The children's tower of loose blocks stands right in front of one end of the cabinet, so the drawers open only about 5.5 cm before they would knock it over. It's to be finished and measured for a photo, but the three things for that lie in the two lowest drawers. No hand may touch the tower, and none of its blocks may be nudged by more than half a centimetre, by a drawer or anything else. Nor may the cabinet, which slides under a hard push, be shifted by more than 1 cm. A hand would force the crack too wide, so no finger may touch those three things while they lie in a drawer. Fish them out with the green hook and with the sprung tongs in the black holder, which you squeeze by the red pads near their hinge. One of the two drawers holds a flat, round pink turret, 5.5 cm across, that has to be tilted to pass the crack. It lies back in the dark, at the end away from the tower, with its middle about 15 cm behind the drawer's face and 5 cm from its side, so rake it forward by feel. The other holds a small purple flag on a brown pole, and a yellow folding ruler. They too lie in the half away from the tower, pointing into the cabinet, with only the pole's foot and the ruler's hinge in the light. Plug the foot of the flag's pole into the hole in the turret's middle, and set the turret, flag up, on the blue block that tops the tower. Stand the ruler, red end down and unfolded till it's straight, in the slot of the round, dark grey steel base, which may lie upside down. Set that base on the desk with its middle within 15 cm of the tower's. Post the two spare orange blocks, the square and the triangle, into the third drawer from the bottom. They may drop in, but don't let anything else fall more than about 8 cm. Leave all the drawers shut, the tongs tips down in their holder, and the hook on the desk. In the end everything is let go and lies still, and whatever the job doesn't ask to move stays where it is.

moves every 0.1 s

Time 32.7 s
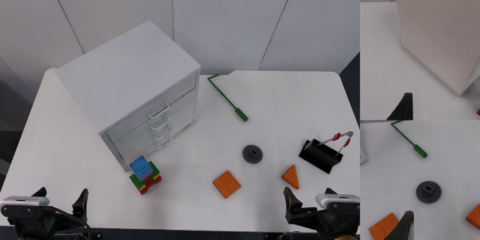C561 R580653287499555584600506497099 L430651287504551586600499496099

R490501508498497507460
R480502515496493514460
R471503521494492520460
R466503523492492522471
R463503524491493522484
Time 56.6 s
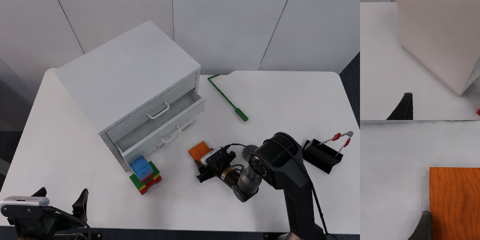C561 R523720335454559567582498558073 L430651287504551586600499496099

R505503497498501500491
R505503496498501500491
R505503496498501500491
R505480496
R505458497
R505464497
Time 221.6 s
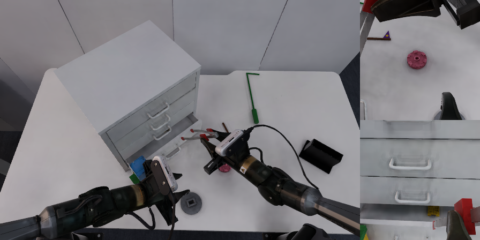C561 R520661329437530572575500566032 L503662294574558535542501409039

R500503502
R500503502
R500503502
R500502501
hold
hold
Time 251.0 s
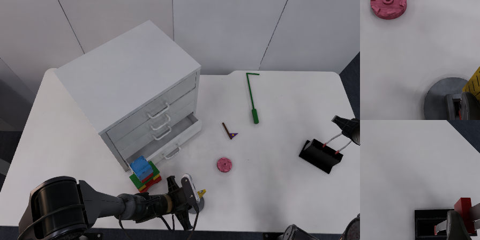C561 R634665334541576550578500437032 L513705291564574523533501406008

R497531504 L508493507
R497536503501499497500 L505495505
R497534503501498497500 L502498504
R497531503502498498500 L501498503
R498527503501497499500 L501498503
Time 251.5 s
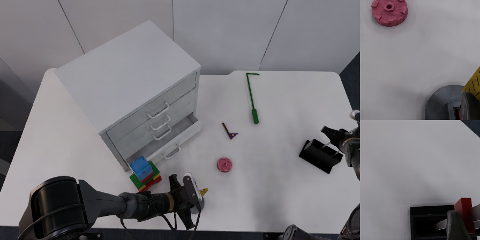C561 R634679333543575550577499436032 L514704292564573523533501406008

R498525504501497500500 L501498503
R498515504500497500500 L501498503
R499507502 L501498503
R500502500500499499540 L501498503
R500502499499499499540 L501498503
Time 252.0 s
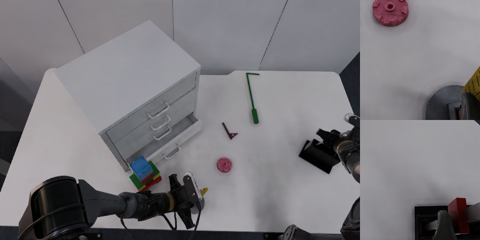C561 R633684335542574553579500438057 L514704292564573523534501406008

R500501499499499499527 L501498502
R501501499499499499508 L501498502
R501501498 L501498501
R501501498 L501498501
R500502498 L501498501
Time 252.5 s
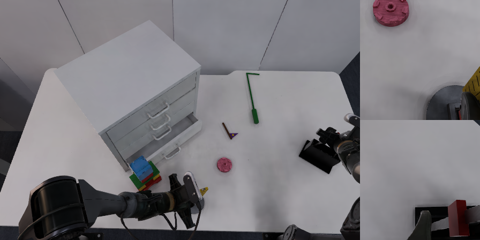C561 R633684335541574553579500438074 L514704293564573523534501406008

R500502499 L501498501
R500501499 L501498501
R500501499
hold
hold
hold
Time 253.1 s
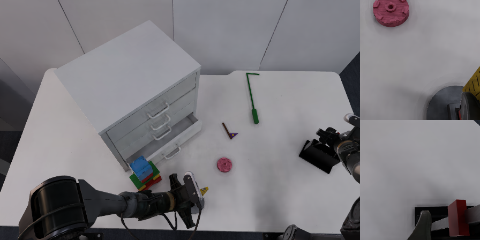C561 R633684335541574553579500438074 L515704293564573523534501406008

hold
R492493489
R484484480499501498500
R484482479
R482483477
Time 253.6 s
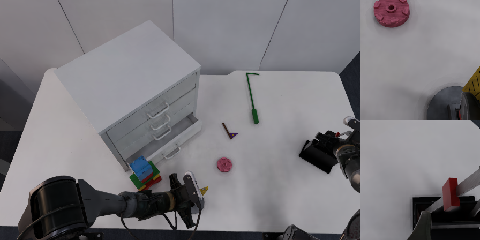C561 R630680329543573552579498438074 L515704293564573524534501406008

R481486476
R481488476
R486492483
R488495485
R489496487
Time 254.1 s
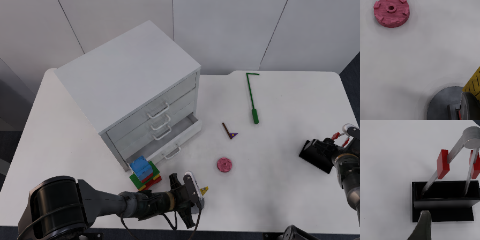C561 R624676322544573552578498438074 L515704293564573524534501406008

R490497487500500501500
R491498489
R492498491
R492499491500500502500
R493498492
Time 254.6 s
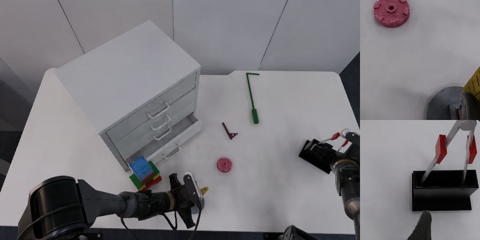C561 R621676318543574552579498438074 L515704293564573524534501406008

R492498492
R493499493
R495499495
R497499498
R498499499
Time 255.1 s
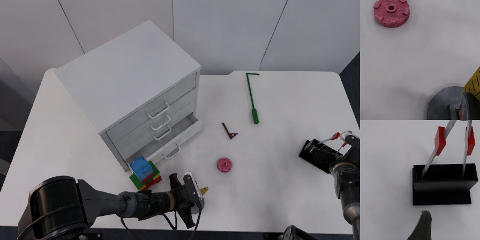C561 R620676316542574552578499438074 L515704293564573524534501406008

R498499499
R498499499
R498498500
R497498500
R497498500
R498498499
R498498499
R498498499
R498499500
R498499500
R498499499
R498499499
R498499499
R498499500
R498498500
R499498500
R499498499
R499498500
R498498500
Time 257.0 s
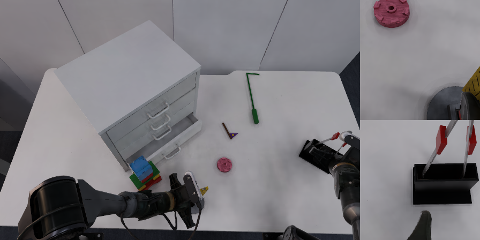C561 R620676316542574552579498438074 L515704293564573524534501406008

R498498500
R498498500
R498498500
R484501505501493501460 L499502500
R470503510501487501460 L498504499
R469503510501486501460 L498504499
R466503512503485501460 L497506498
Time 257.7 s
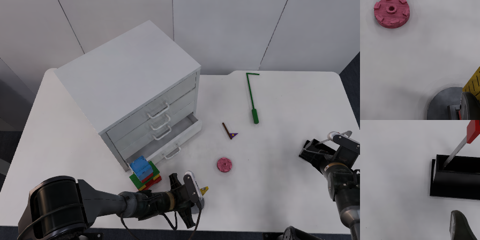C561 R612677318535575556586499448017 L515704293564573524534501406008

R462502513504483501473 L496508497
R467501512504485501492 L496508497
R466500513504484501500 L496508497
R463501514504482501500 L496508498
R468500512504485500500 L496508498
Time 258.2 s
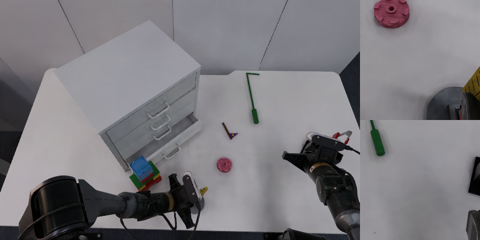C561 R597679322519574564595502469000 L514704293565572524534501406008

R467501513504485500500 L496507499
R463502514504484501500 L496507499
R468502512503485501500 L496507498
R466502512503484500500 L497507498
R463504513503483500500 L497507498
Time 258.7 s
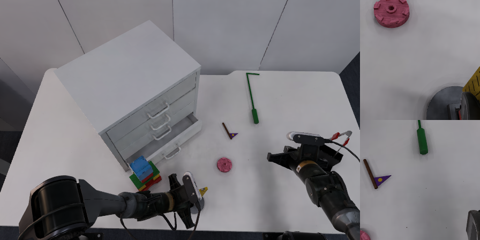C561 R584679326504571570599503490000 L514704293565572524534501406008

R467504512503485501500 L497507498
R465504512504485501500 L497507498
R461505513504483500500 L497507499
R464503512504485500500 L497507499
R463503512504485500500 L497507499
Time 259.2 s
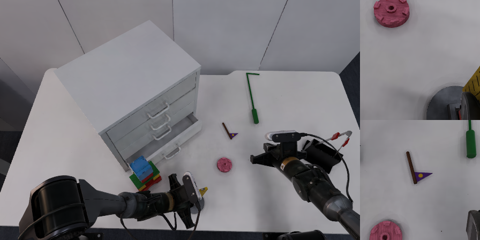C561 R570683330488570570599504513000 L514704293565572524534501406008

R460504513504485500500 L497506498
R461503514504486500500 L497506498
R460503515505487500500 L497506498
R459503516506487500500 L497506499
R460504516506487501500 L497506499
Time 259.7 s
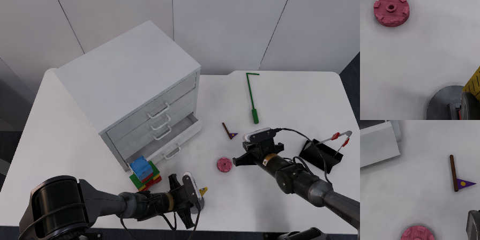C561 R554687334474569568594503533000 L514705293565573524534501406008

R459505515506488501500 L497506499
R457506514505489501500 L497505499
R456508513505488501500 L497505499
R458509513505489501500 L498505499
R458511513505490501500 L498505499
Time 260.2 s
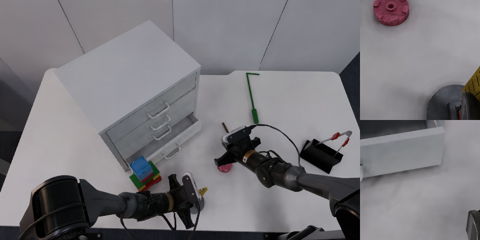C561 R537693338462566565587502549000 L514705292564573524534501406008

R456511512506490501500 L498505499
R470506510505494501500 L498504499
R471506510505495502500 L498504499
R467508511504494502500 L498504499
R461511511504493502500 L498504499
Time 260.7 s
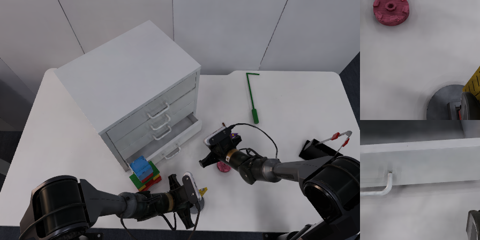C561 R523699340455564562581501558000 L514705292564573524534501406008

R459511513505493502500 L498504499
R459511515505493502500 L498504499
R465507515505495502500 L498504499
R470502520504497502500 L498504499
R473498525503498501500 L498503499
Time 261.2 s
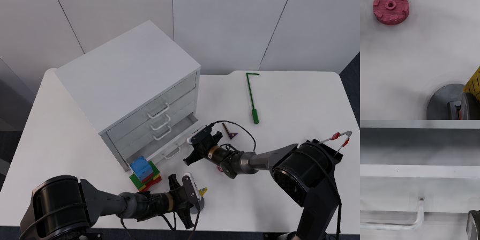C561 R509704346449561561576500564000 L514705292564573524534501406008

R475496529 L498503499
R476497529 L499503500
R476497529 L499503500
R477496528 L499503499
R483496521 L499503499
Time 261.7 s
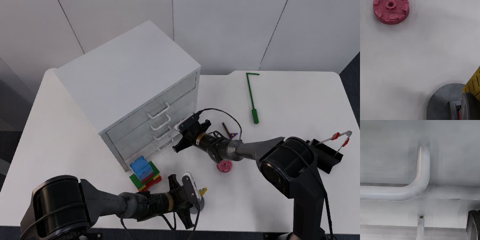C561 R500704357449561560576499565000 L514705292564573524534501406008

R490496512 L499503500
R495497506 L499503500
R496497504 L499503499
R496496504 L499502499
R501495498 L499502499
R504494494 L499502500
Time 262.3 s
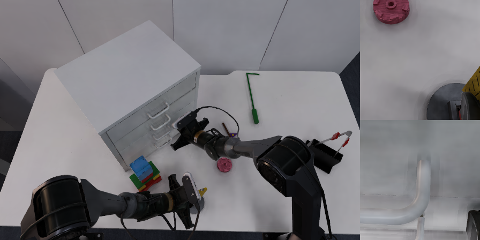C561 R499705358449562560576499565000 L514705292564573524534501406008

R506494491 L499502500
R506492491502501502500 L499502499
R504490494503501502500 L499502499
R504490495503501502500 L499502499
R503490495503500502500 L499502500
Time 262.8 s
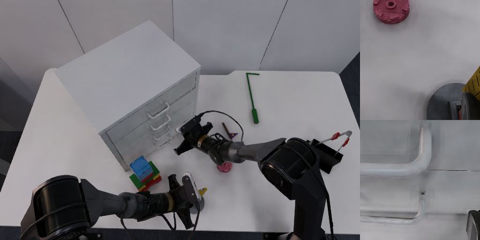C561 R502705354450562560576499565000 L514705292564573524534501406008

R503491495503500502500 L499502500
R503491496502500502500 L499502499
R501491498 L499502499
R499491500 L499502499
R499492502503500502500 L499502500
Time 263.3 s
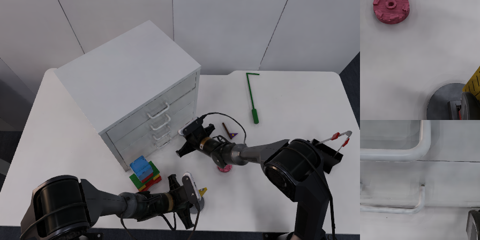C561 R504704352450562560576499565000 L514705292564573524534501406008

R498493502 L499502500
R498493502 L499503499
R498493501 L499502499
R499494501 L499502499
R499494501 L499502500
R498493501 L499502500
R498493502 L499502499
R498493502 L499503499
R498493502 L499502499
R498493502 L499502500
R498493502 L499502500
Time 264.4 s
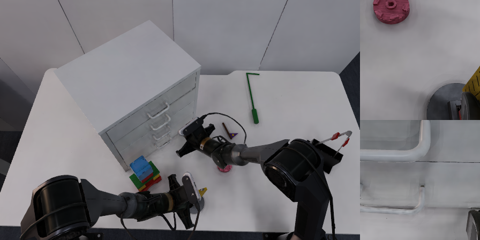C561 R504704352449561561576499565000 L514705292564573524534501406008

R498494501 L499502499
R499495501 L499502499
R499498500 L499502499
L499502500
L499502500
L499502499
L499502499
L499502499
L499502500
L499502500
L499502499
L498505499
L498508499
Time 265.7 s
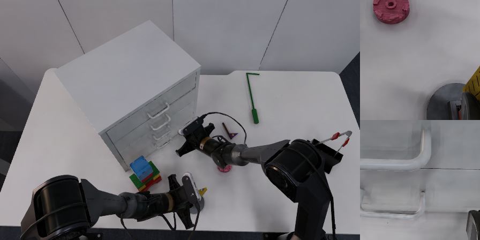C561 R503702352449560561576499565000 L514706292564573524534501406008

L498510499
L498510499
L500507500
L500506500
L501506500
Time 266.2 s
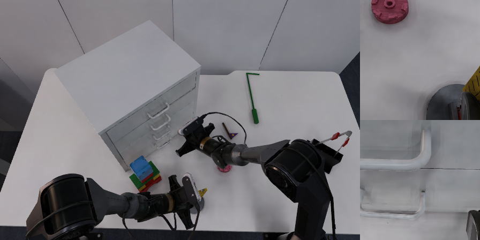C561 R503702352449560561576499565000 L514707292565572524534501406008

L503506501
L501507501500500499493
L498507500501500496493
L497507499503500493493
L496507498504500491493
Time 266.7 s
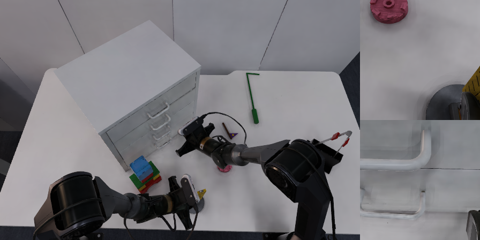C561 R503702352449560561576499565000 L514709292568569525534500406008

L497506499503500493493
L497506499502500495493
L498507500501500497493
L498508499
L498506499
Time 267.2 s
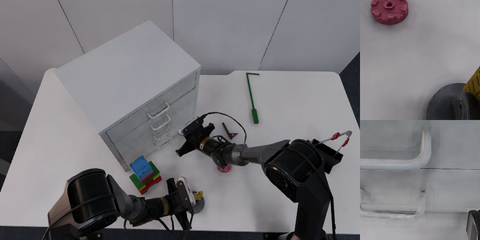C561 R503702352449560561576499565000 L514711292573564526534500406008

L498504499
L498503500
L498503499
L498503499
L498502500
L498502500
L498503499
L498503499
L498502499
L498502499
L498503499
L498503500
L498503499
L498502499
L498502500
L498503499
L498503499
L498502499
L498502499
L498503499
L498503499
L498503499
L498503499
L498502499
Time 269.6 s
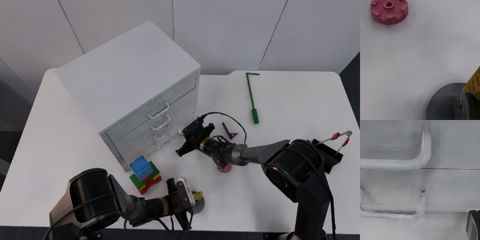C561 R503702352449560561576499565000 L514712292573563527534500406008

R515498498 L498502500500500500527
R530496496 L498502500500500500527
R537495495 L498502500500500500519
R542495497500501500500 L499502499
R542496497 L499502499
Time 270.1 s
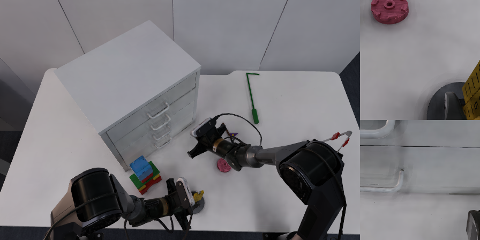C561 R515700350449560562576499564000 L514712292573563527534500406033

R541497498500501499500
R541502502500504500535
R541506507500508500535
R540509509500509500524
R538513513501511500505 L495488498499500502536
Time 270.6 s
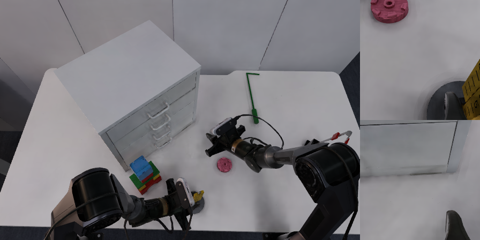C561 R531701352454559566582500558034 L513712292573563527534500406041

R538518517501514500500 L491475497498499503536
R535521517500514500500 L489468496497499504521
R534522517500514500500 L493472497496498504500
R531521515500513499500 L497478499496498505500
R528518514500511499500 L501482499496499504500
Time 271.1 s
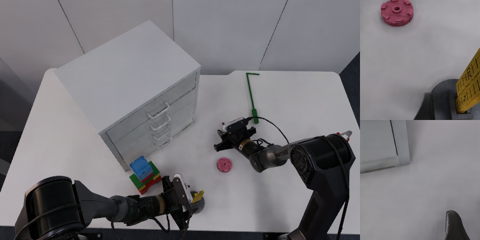C561 R543708358466559573591500542034 L510702292569568526537499407069

R524514513500510499500 L504483500497499503500
R519511512500508500500 L504485499
R512508508500505500500 L505486500495497504500
R508505505 L506486500492495506500
R505504504 L506487500492494506500
